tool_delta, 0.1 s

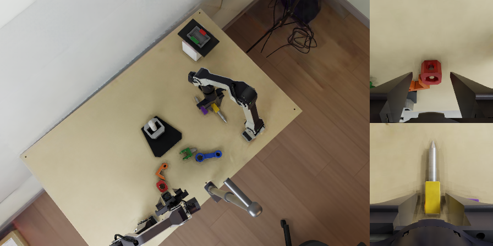R 156 1482 366, 30 87 -40, -80 1 -60, 44. L -79 1445 -63, -30 86 41, -82 -1 -57, 63. Camera 1495, 0 98 19, 100 0 0

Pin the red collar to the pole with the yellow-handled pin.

R504502496499501501500 L487501517499500498501
